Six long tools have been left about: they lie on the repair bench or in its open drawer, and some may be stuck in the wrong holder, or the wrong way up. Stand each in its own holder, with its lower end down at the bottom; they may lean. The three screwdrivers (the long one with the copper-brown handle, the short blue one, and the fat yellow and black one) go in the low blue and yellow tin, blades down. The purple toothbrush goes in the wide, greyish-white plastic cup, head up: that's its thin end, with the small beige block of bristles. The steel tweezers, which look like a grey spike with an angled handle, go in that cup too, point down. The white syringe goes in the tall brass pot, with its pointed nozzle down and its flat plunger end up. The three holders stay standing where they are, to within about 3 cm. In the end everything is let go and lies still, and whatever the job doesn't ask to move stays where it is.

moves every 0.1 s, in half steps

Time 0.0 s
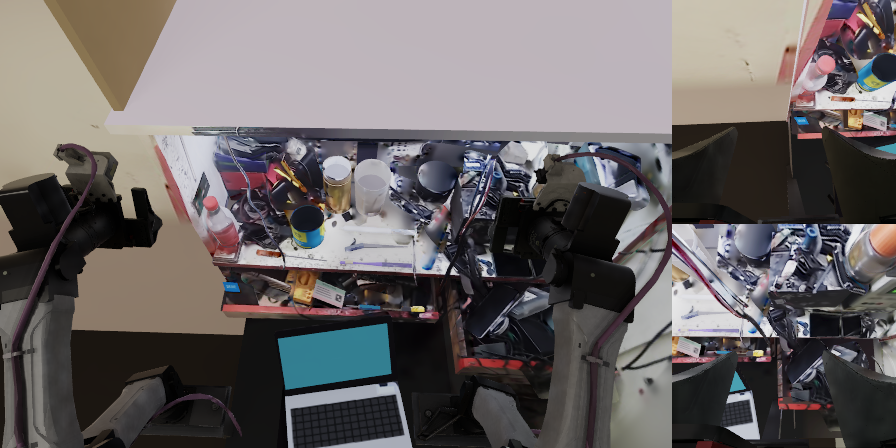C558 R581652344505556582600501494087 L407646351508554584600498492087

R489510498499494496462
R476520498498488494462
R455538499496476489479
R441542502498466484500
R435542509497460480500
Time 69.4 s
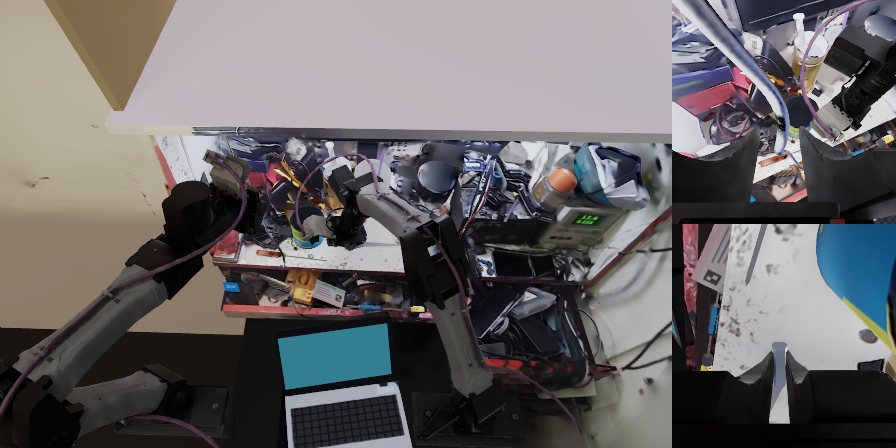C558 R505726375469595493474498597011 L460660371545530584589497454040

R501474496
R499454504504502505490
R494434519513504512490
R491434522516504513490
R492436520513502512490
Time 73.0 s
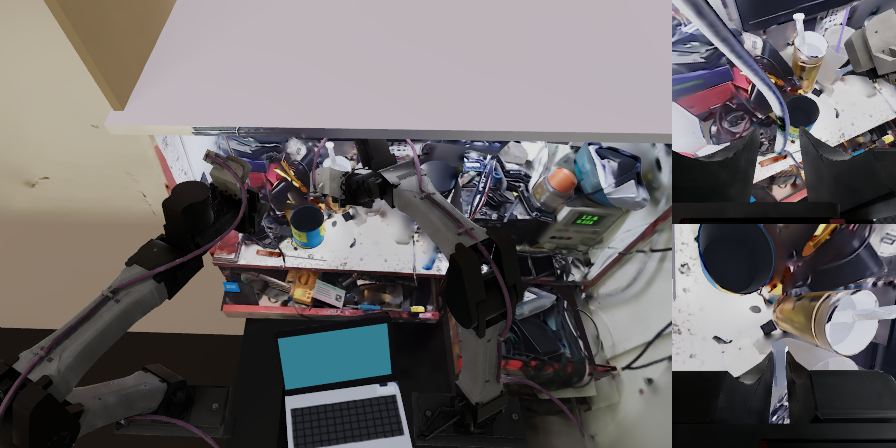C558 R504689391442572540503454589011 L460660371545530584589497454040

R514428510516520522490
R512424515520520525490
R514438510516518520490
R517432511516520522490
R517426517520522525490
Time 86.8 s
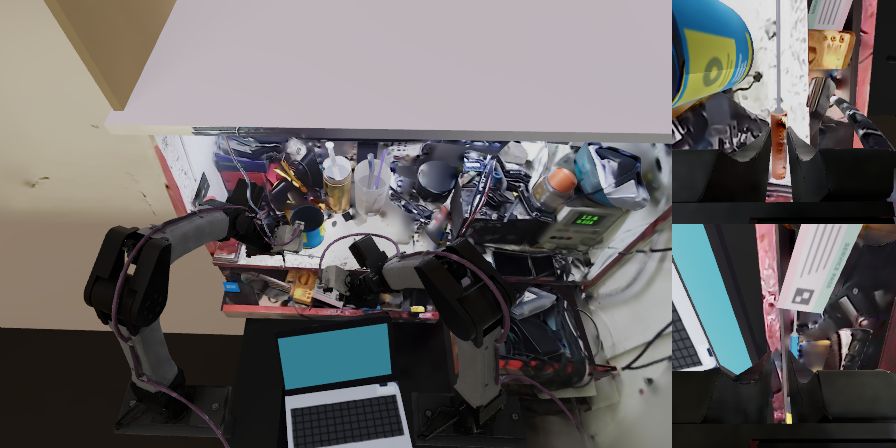C558 R510744342453588506509498600015 L461720368549586510488518402016

hold
hold
hold
hold
hold
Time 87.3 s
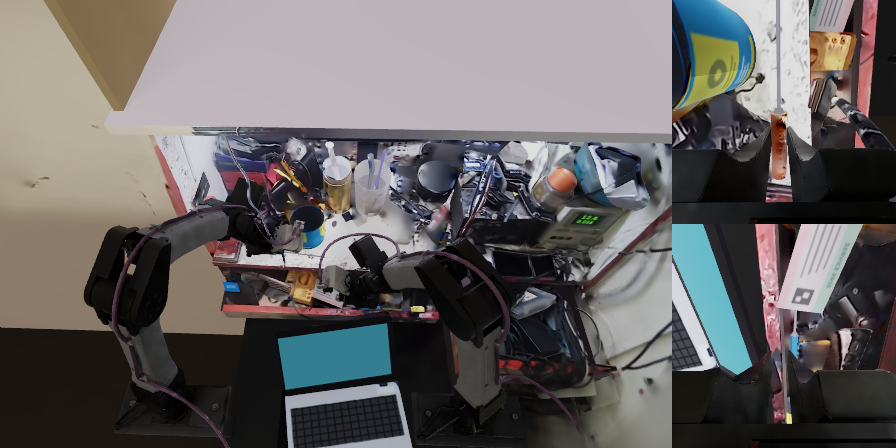C558 R510744342453588506509498600015 L462719369550586510487519403016

hold
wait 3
R493510515
R488520532
R485536535
R488550530
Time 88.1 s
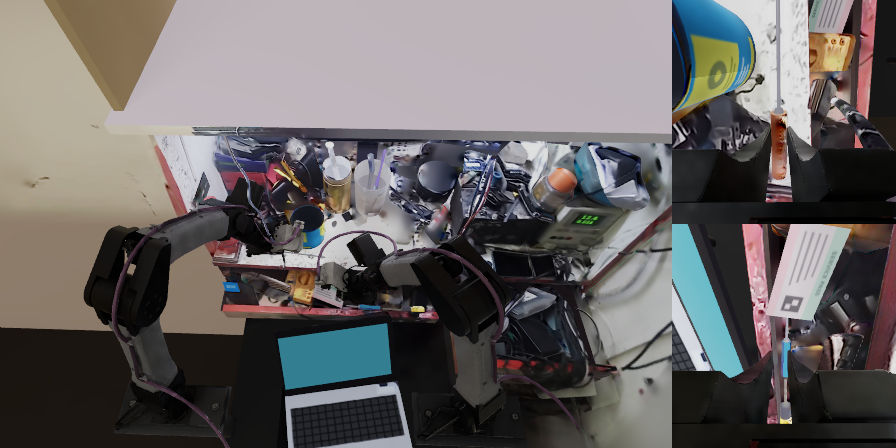C558 R509745345453588507510497599015 L462719368550586510487519403016

R495554517
R498538511
R496532512
R495528515
R496534512
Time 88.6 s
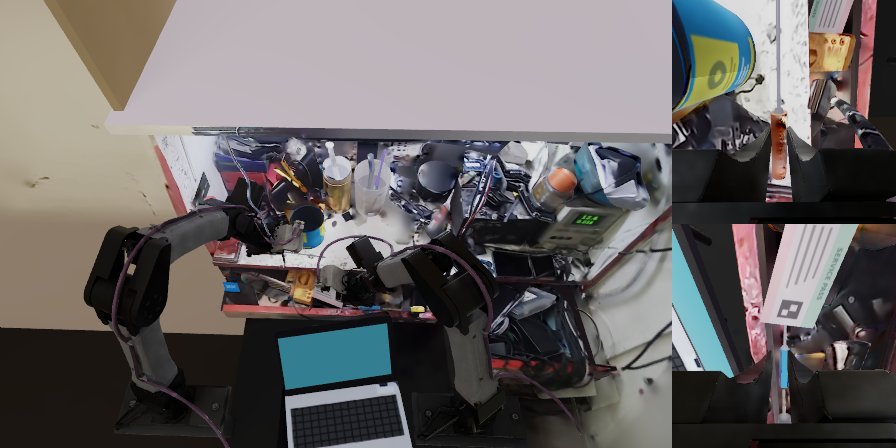C558 R508751346453588507510497599015 L462719368550586510487519403016

R497534510
R496534508
R497532510
R497532510
R498528507
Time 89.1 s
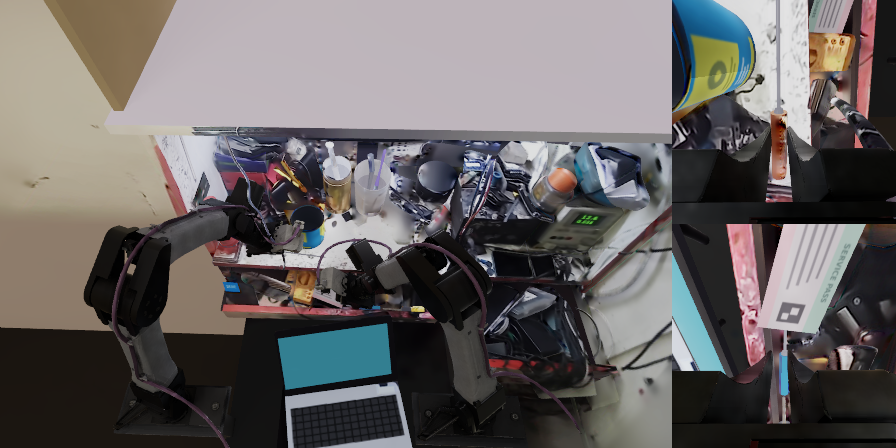C558 R508754346453588507510497599015 L462719368550586510487519403016

R498522507
R498518507
R498518507
R498518507
R498518507
R498514507
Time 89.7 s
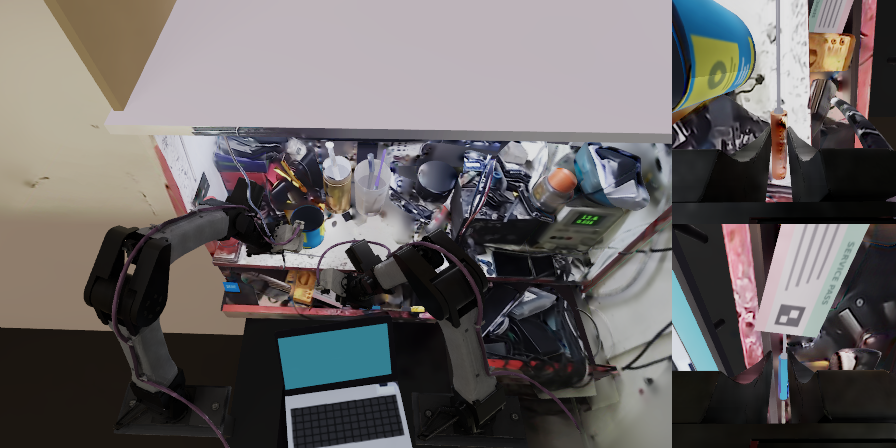C558 R508756346453588506509498600015 L462719368550586510487519403016

R498506505
R498502505
hold
hold
hold
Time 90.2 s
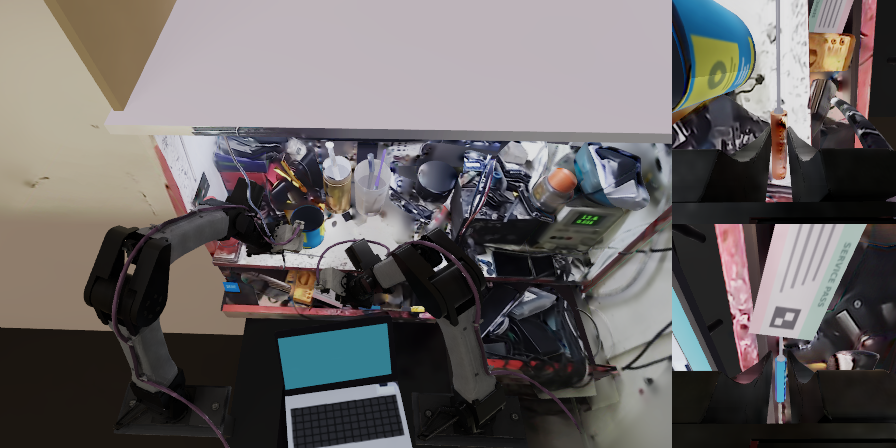C558 R508757347453588506509498600015 L462719368550586510487519403016

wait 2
R499508498
R499516498
R499520498
R499520498
R497516499
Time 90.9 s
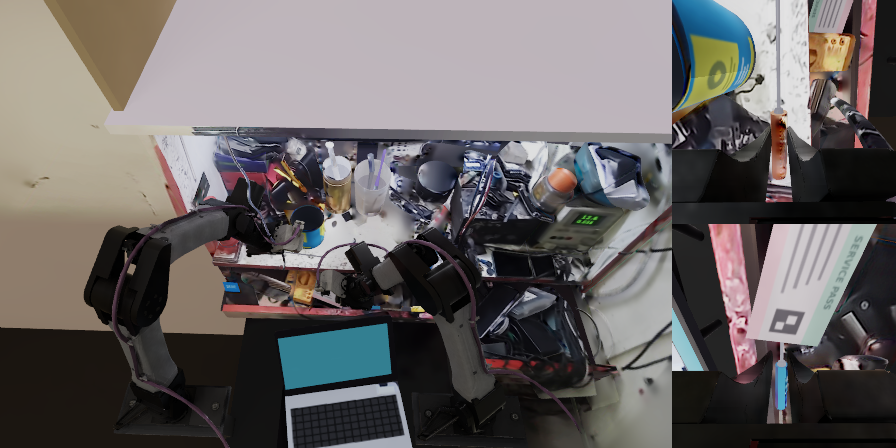C558 R508760347454588506509498600015 L462719368550586510487519403016

R497514499
R497512499
R497510499
R497506499498500501495
R499504498498500501495
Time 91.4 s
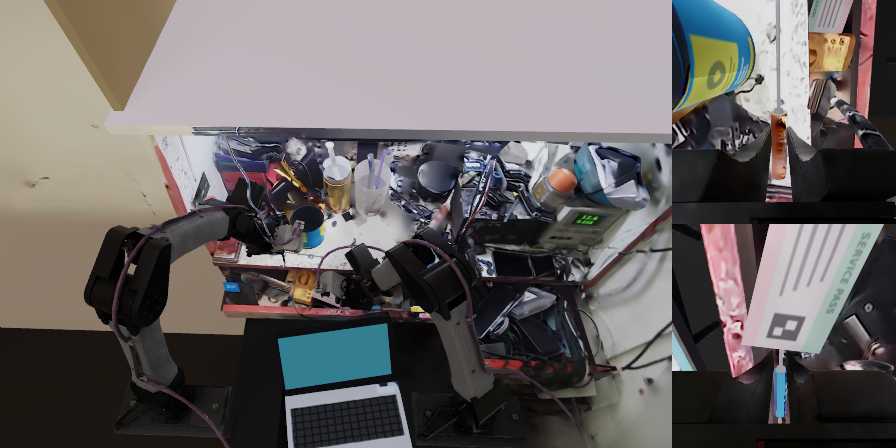C558 R508762347454588506509498600012 L462720368550586510487519403016

hold
R501502496
R501502496
R501502496
R501502496498500501492
R501502496498500501492
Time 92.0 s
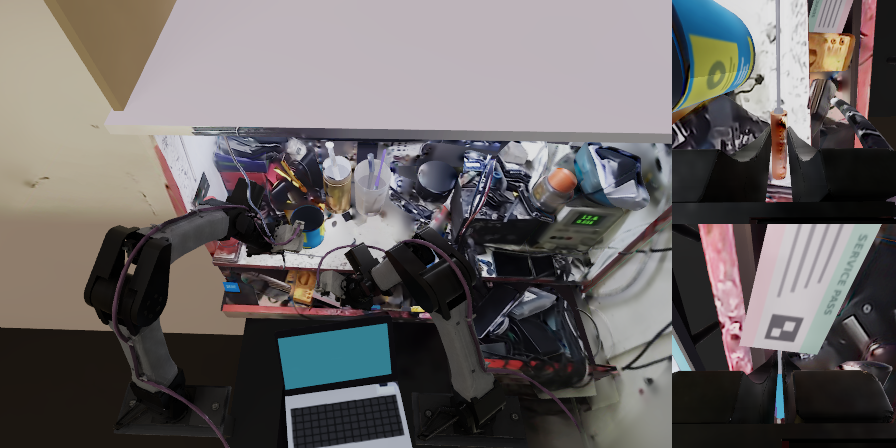C558 R508762348453588506509498600003 L462720368550586510487519403016

R501502496
R501502496
R501502496
R501502496
R501502496
R501496497
R501492497
R503482497
R504472499
R504460501
R502448506
R498450513508500504498
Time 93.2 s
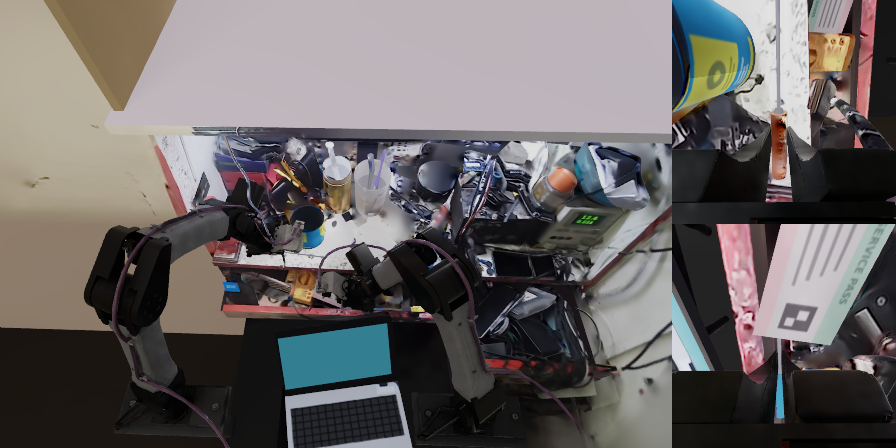C558 R509760345455589502509502600003 L462720368550586510487519403016

R495456515510500503498
R496466512508500504498
R497470510507500502498
R497470510507500502498
R497470510507500502498
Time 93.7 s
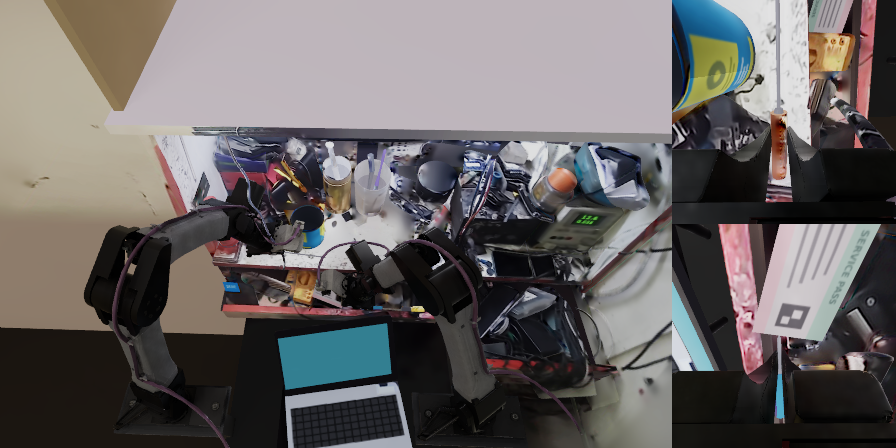C558 R509759346454589503509501600003 L462720368550586510487519403016

R499476509507500502498
R501488504
R504500499
R504502499
hold
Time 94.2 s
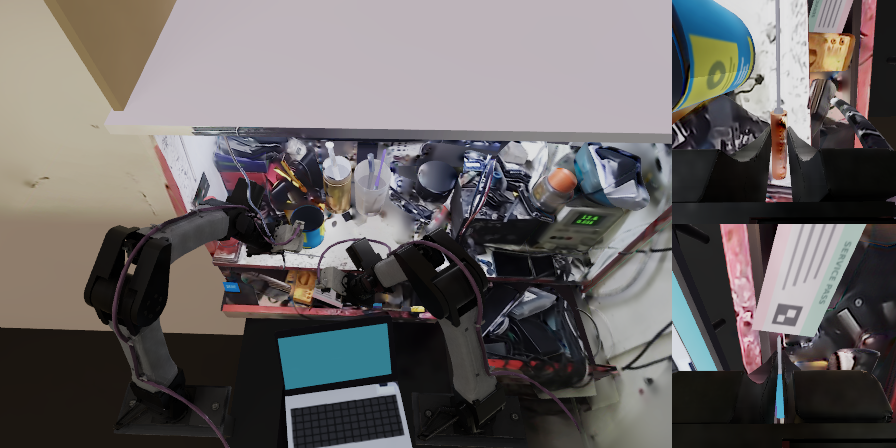C558 R509756347453588505509499600003 L462720368550586510487519403016

hold
hold
hold
hold
R506482498
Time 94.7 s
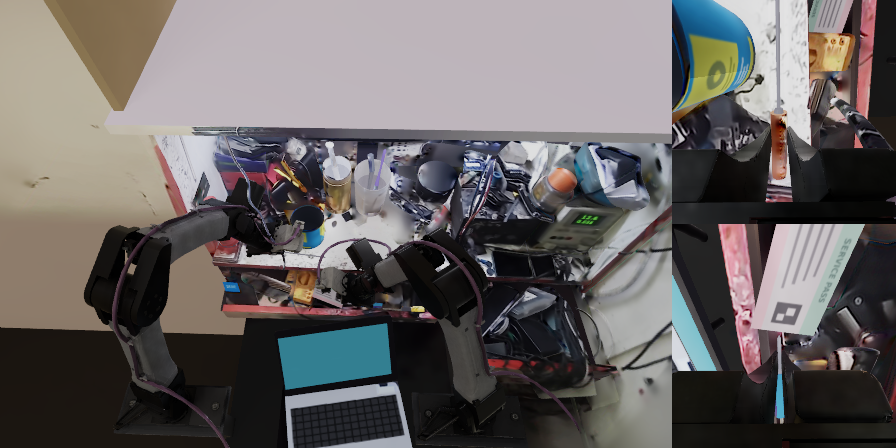C558 R509755347454589505509499600003 L462720368550586510487519403016

R511464494
R518442491497504503498
R523430494493510505498
R524436491484520508498
R517444489476528511498
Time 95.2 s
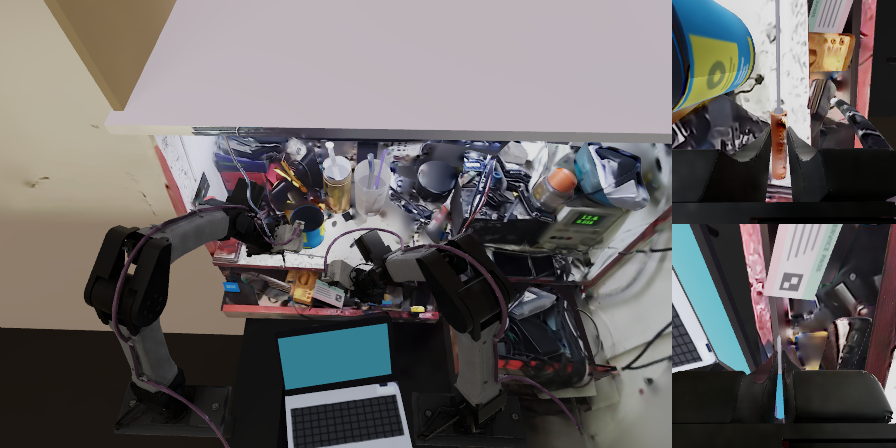C558 R515744344455589504515503599003 L462720368550586510487519403016

R510454488468536512498
R504456492467540514498
R496452506468542516498 L494486496505502507490
R490446514468542518498 L489472493507506512490
R487446517470544517498 L491444493515508522490
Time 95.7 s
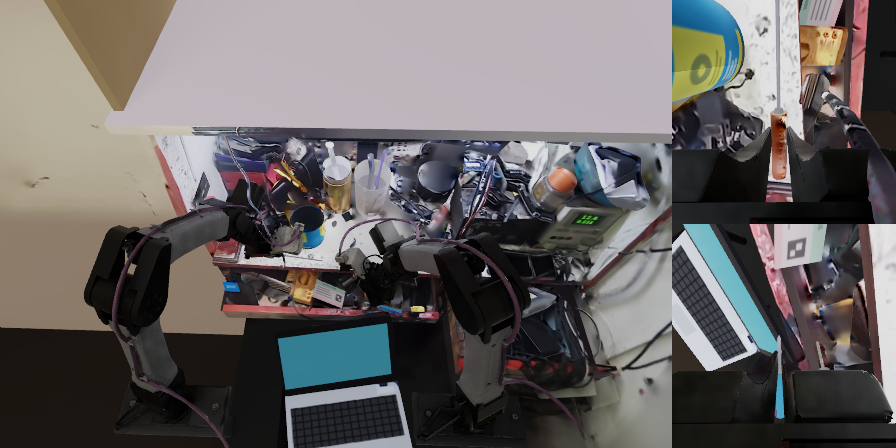C558 R520737340453588495538526589003 L460720366546589506486515402016

R485448518470544517498 L503412497525514527490
R485452516472540517498 L525392506534514528490
R485456516475538518498 L537388514536512527490
R485460516476534517498 L537404514531508527490
R485460516476532515498 L533410515531504527490
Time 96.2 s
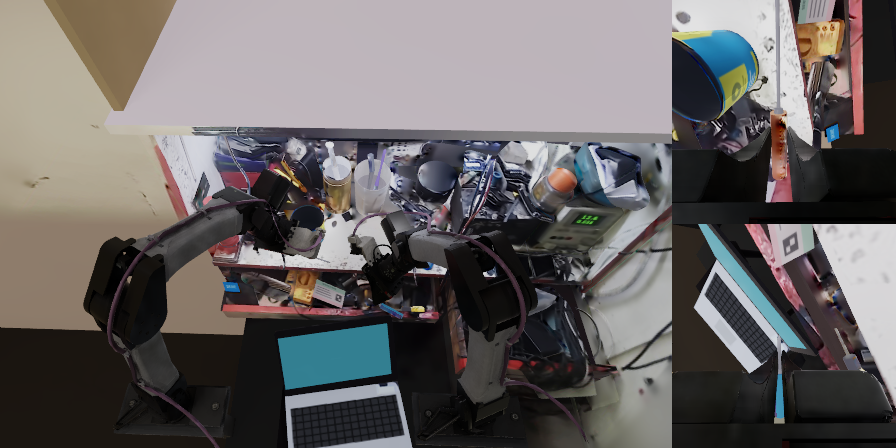C558 R521732340448585491556543571003 L467706364530594514470523407016

R485460518478532515498 L534408522532502529490
R486464520480530514498 L530416525529500528490
R487462517475532513498 L517420536530498530490
R488460519473536514498 L501430544528498537490
R486466520480530514498 L493448539524496532490
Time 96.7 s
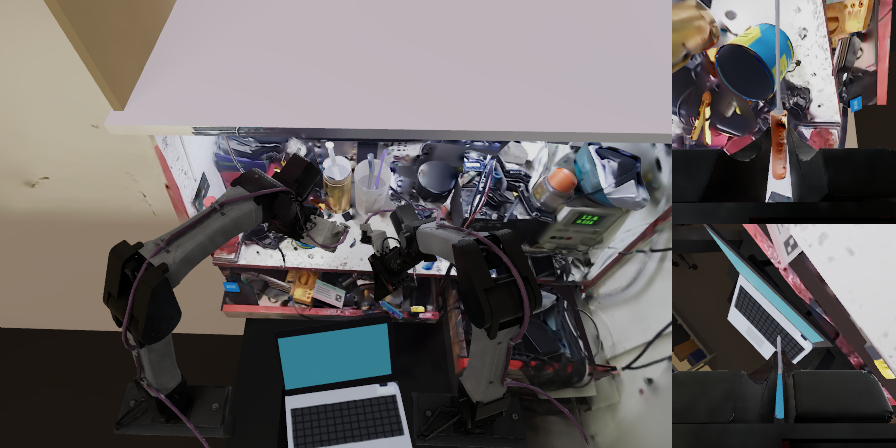C558 R522727340443581489566554552003 L474690369514595528462531413016

R487466517477532513498 L485444546527500533490
R487462517473534514498 L474438550526502537490
R488466519480528514498 L477446547524502532490
R489464521478532515498 L474448552526504535490
R488460519471534515498 L469448556524506542490
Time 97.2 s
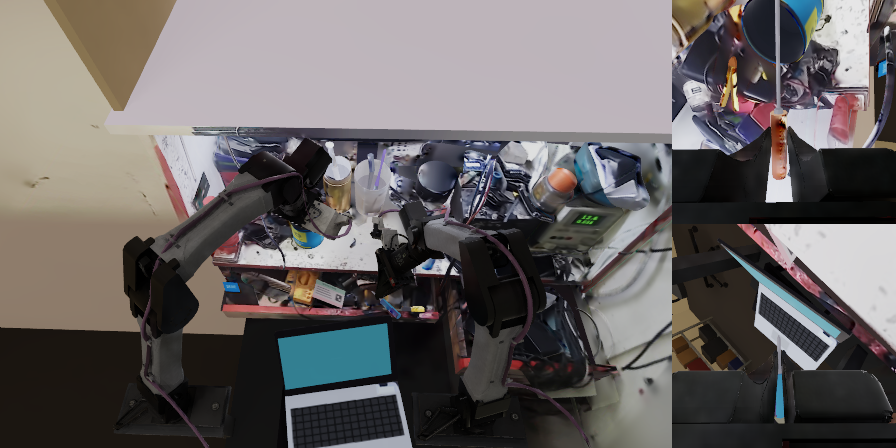C558 R522723340438577488572562531003 L471680377497592539455534418016

R489454521467540514498 L473462561524508549490
R488452526467542514498 L477476560523508551490
R488454526469540515498 L491506544518510555490
R487454524471538515498 L503524533515510558490
R487454524473536514498 L515544518511510558490
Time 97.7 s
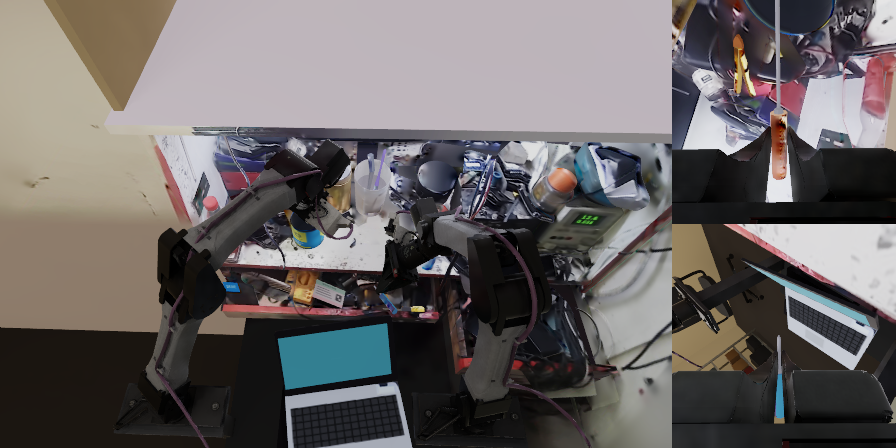C558 R522718342432573489573568500003 L470683386474584548440525424016

R487452524473534514498 L519556510510510556490
R489458523481526511498 L508532505510506539490
R490458525483526513498 L497528503508504533490
R489454528483526513498 L492530503507502531490
R490454525483524513498 L490544502505502530490
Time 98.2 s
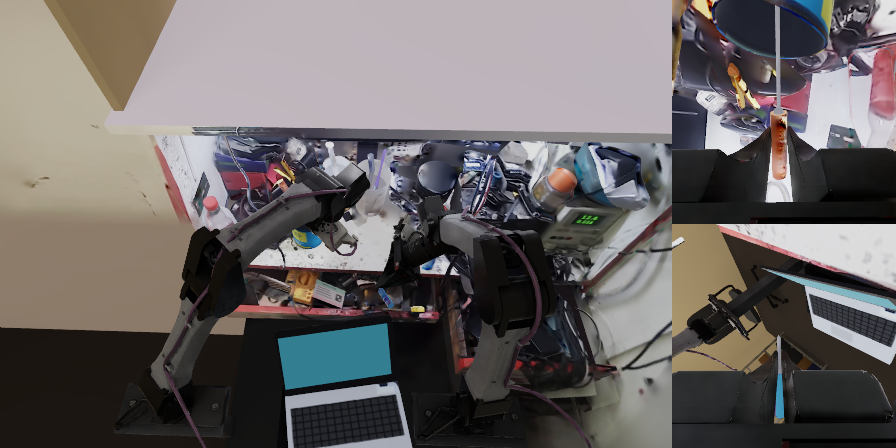C558 R522714343428569491569569479003 L472691387460576551433514427016

R489460523487520511498 L490552497502502529490
R489464523491516510498 L490534495501502521490
R491466522491514510498 L491514499504500516490
R491466522493514509498 L494504500504500511540
R492466524493514509498 L494504500503500509540
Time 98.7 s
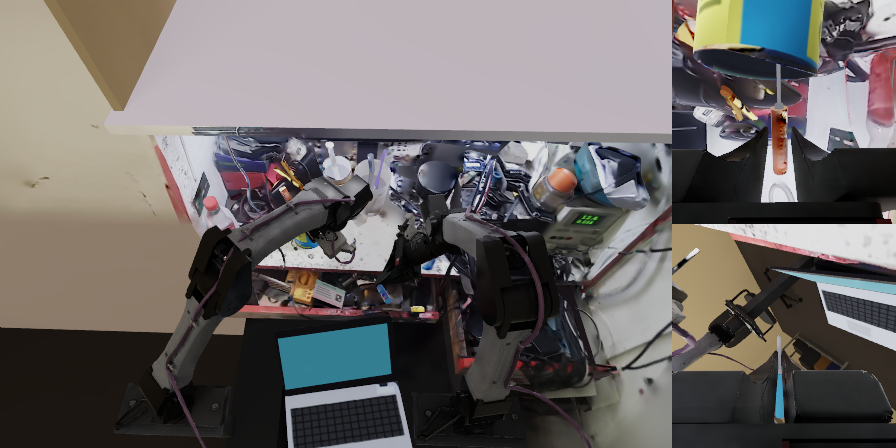C558 R522711343427568492566568468003 L472696387455573551432509427023

R493468522495512508498 L501488491503500509532
R494468524495510508498 L506474483503502508500
R494470524497510510498 L515460477504502505500
R492470524499510509498 L520448480506500500500
R493470522499510509498 L502452487508498497500
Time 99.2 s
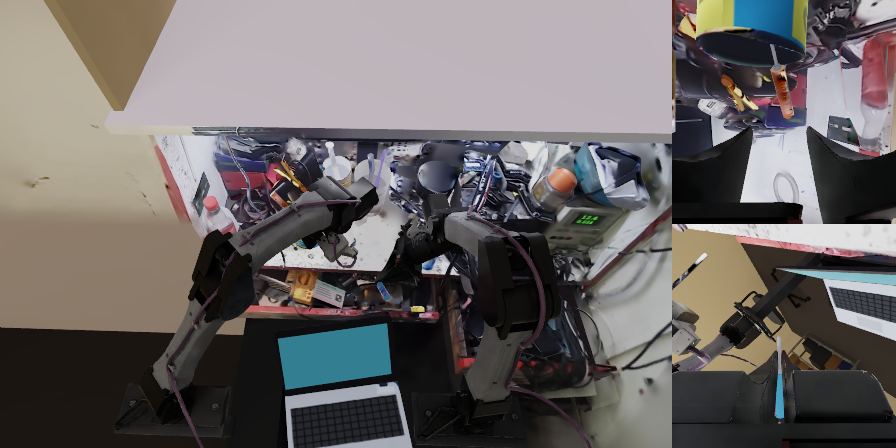C558 R521709344426567492564566461003 L473692383453572551430504429055

R493470522499508509498 L483464494505498496500
R493472522499508509498 L461472493501498497492
R493474522496508508498 L452464490501498496492
R490468525498508507498 L448450491501498491495
R486462531501506508498 L447448490500498489500
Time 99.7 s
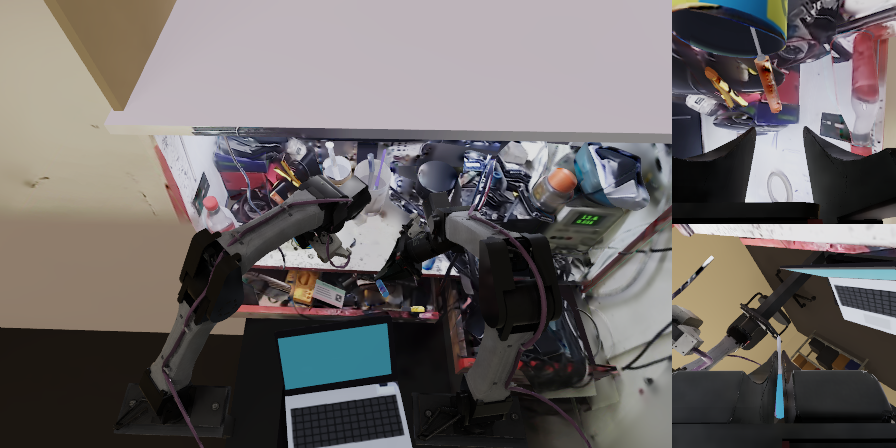C558 R521708345425566493562566457003 L469690381453573550431504428048

R482458532503504508498 L444450482500500489500
R479456531503502508498 L442454476500502487500
R474448535502502506498 L441448460502500482500
R468438540502500506498 L440442447504500477500
R465442538502500506498 L451448448505500479500
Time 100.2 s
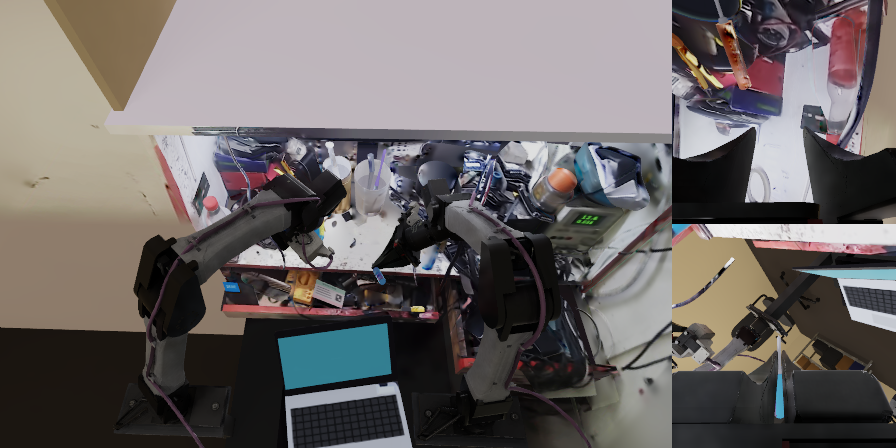C558 R519700350425566495561566457003 L458681375460577550432511427048

R460442542 L459454440511496472500
R456440544 L463464433515492467500
R461452540 L469474439512490470500
R459460540 L471474432514488467500
R458462541492500503498 L473482425514486463500
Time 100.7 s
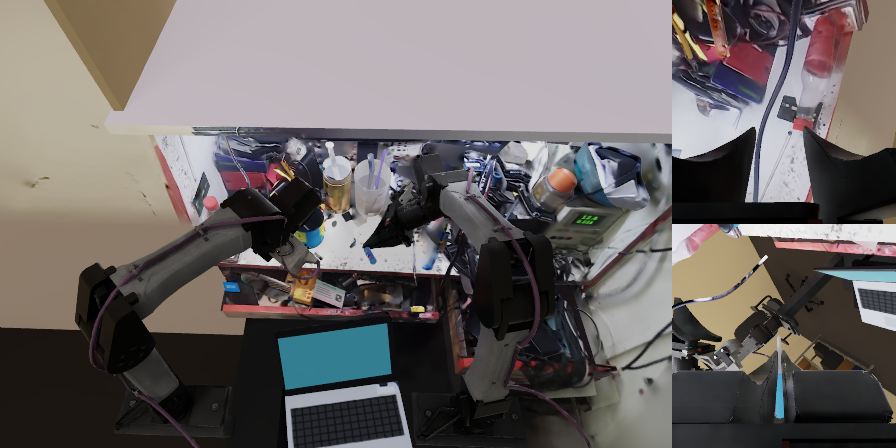C558 R513688356424565496561568459003 L452675364471578555438528427048

R458466541492500503498 L473486427511488466500
R453460547 L491482440513486461500
R450458550494502502498 L507486450515486458500
R455470546 L512496462511488466500
R453472545494502502498 L522494466512486462500
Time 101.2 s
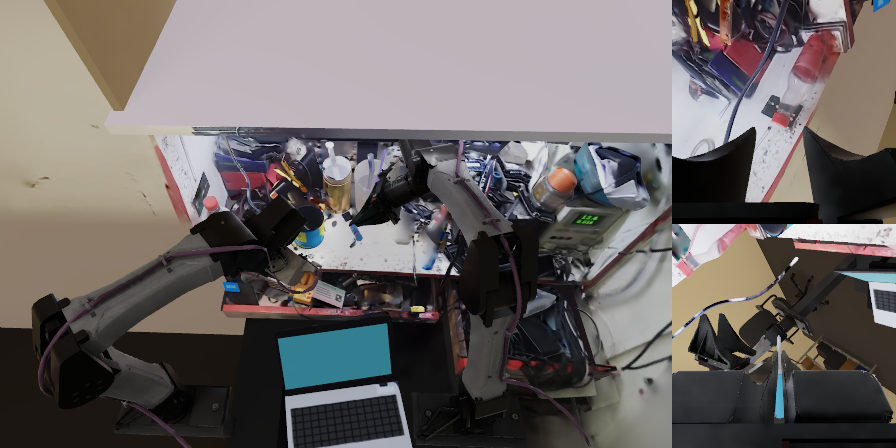C558 R505677364424564496560569459003 L453672354484578560451546427048

R451472548492502501498 L536490470514484457500
R451476546494502502498 L547486470516482450500
R456484537 L549486471516480445500
R470498524494502502498 L550484473516480445500
R481510518494502500498 L549484471514480446500
